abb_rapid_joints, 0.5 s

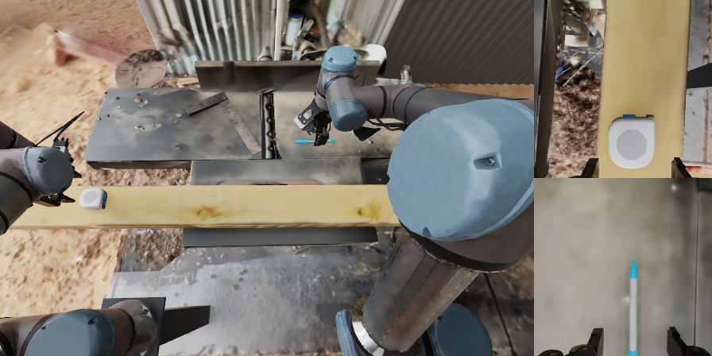R joints 93 -65 105 -130 -90 -87, 572 -180 37, 0 0 -100, -100 -2 0, 60. L joints 94 -102 131 -118 -90 -88, 344 508 133, 0 0 -100, -100 -5 0, 66. Camera 69 6 752, 44 -2 -90, -2 -100 1
T_ROB_R: MoveAbsJ [93.4,-64.8,104.8,-129.8,-90.3,-86.9], vmax, fine, tool0;
T_ROB_R: g_MoveTo 59.8;
T_ROB_L: MoveAbsJ [94.0,-102.3,130.6,-118.2,-90.4,-87.8], vmax, fine, tool0;
T_ROB_L: g_MoveTo 66.4;

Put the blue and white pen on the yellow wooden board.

T_ROB_R: MoveAbsJ [93.2,-64.3,105.5,-131.1,-90.2,-87.2], vmax, fine, tool0;
T_ROB_R: g_MoveTo 33.2;
T_ROB_L: g_MoveTo 65.6;
